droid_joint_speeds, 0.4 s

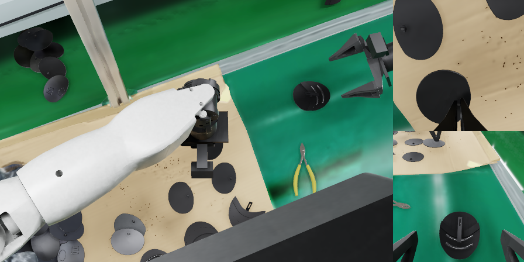R joints -37 -79 77 81 -54 30 59, 440 -432 93, 15 87 -46, 98 -18 0, 88. L joints 55 20 -90 -94 -40 -35 77, 428 -101 52, -3 -2 -100, 38 92 -3, 3. Camera 150 30 989, 31 -13 -94, -38 -92 0

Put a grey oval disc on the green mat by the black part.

[0.00, 0.00, 0.00, 0.00, 0.00, 0.00, 0.00, 0.02, 0.03, -0.33, 0.01, 0.34, 0.02, 0.02, 0.03, 1.00]
